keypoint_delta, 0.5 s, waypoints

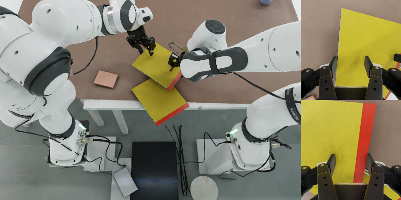R 108 871 562, -27 96 11, 83 29 -48, 55. L -34 844 657, 30 94 -13, 84 -33 -43, 55. Camera 926, -2 90 43, 100 2 0

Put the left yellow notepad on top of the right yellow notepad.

R468479408510489545495502517 L521504429477496461506498485
